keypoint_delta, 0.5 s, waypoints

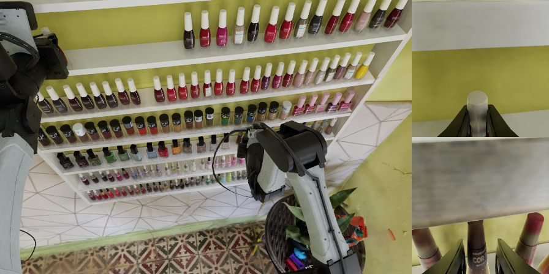R 158 756 545, 3 17 98, 100 0 -3, 27. L -312 316 457, -6 10 99, 100 0 6, 15. Camera 677, 0 82 57, 100 0 0

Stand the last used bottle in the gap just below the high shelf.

R503477470494508498503508498 L526499444489500499501500499
